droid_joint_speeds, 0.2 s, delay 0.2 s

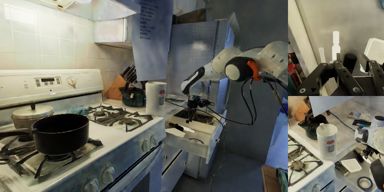R joints -21 57 -26 -75 31 129 -44, 583 -481 106, 7 -1 -100, 18 98 0, 43. Camera 275 661 514, 52 -83 -21, -84 -55 7

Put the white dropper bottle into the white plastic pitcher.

[-0.06, 0.12, 0.02, 0.16, 0.00, -0.02, 0.01, 0.50]
